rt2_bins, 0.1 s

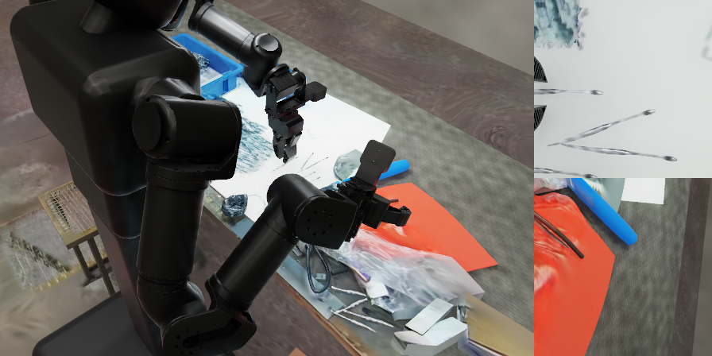R 368 -347 176, 78 20 -59, 24 -97 -1, 94. L 413 3 34, 0 0 -100, -2 -100 0, 18. Camera -264 -718 924, 46 54 -70, 76 -65 0

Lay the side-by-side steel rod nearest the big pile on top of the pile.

0 128 128 128 128 128 128 0 127 127 125 128 129 128 207
